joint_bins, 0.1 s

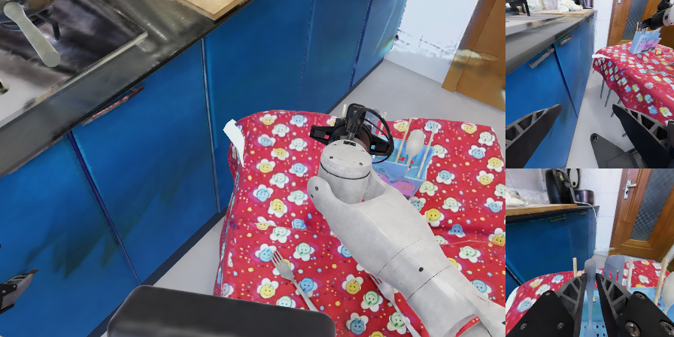R joints -47 -68 36 -80 63 17 -52, 653 -118 155, 92 -10 -39, -11 -99 -1, 15. L joints 130 -74 -151 -121 -9 28 -71, 254 412 153, 76 -31 -58, -38 -93 -1, 82. Camera -15 -31 849, 60 10 -79, 17 -99 0

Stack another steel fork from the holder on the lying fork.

129 128 129 127 129 130 127 32 128 128 128 128 128 128 128 255
